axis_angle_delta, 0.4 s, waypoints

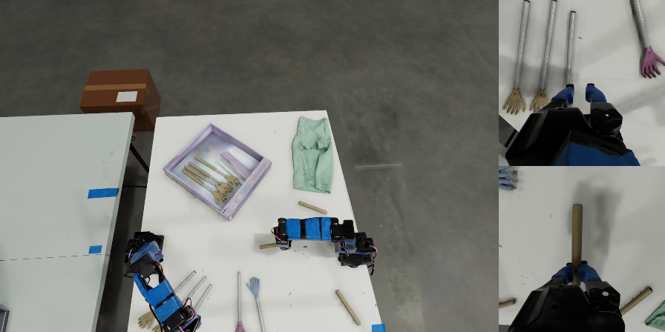R 19 -107 67, -1 -17 -99, 99 13 -4, 12. L -202 159 79, -2 -4 -100, -42 -91 4, 22. Camera -162 14 911, 47 -1 -88, 0 -100 1

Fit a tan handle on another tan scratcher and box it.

right position: 0.0 0.1 0.1; rotation: 0.86 -0.14 -0.50 0.5; gripper: 0.0
left position: -1.4 3.2 -5.7; rotation: 0.16 -0.24 -0.96 6.1; gripper: 2.3
